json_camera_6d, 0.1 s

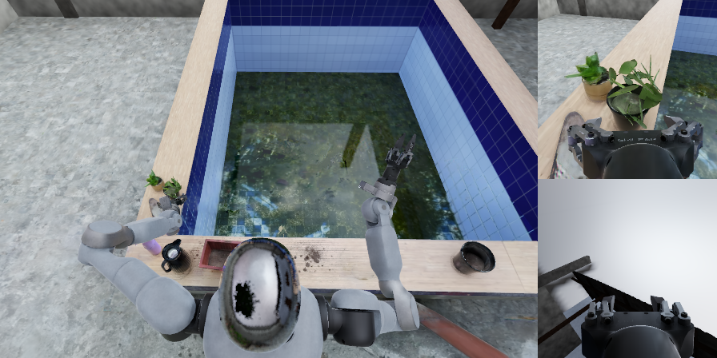R 500 -154 1010, 36 -92 -16, 14 22 -96, 58. L -499 88 1469, -25 -32 91, 95 -27 17, 99. Camera 1330, -1 -56 -83
{"right": {"position": [0.500, -0.154, 1.010], "rotation": [-0.924, -0.321, -0.209, 0.140, 0.225, -0.964], "gripper": 0.058}, "left": {"position": [-0.499, 0.088, 1.469], "rotation": [-0.197, -0.907, -0.372, 0.947, -0.273, 0.166], "gripper": 0.099}}

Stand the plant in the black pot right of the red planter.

{"right": {"position": [0.500, -0.154, 1.010], "rotation": [-0.924, -0.322, -0.209, 0.139, 0.226, -0.964], "gripper": 0.058}, "left": {"position": [-0.511, 0.079, 1.493], "rotation": [-0.191, -0.908, -0.373, 0.947, -0.271, 0.174], "gripper": 0.100}}
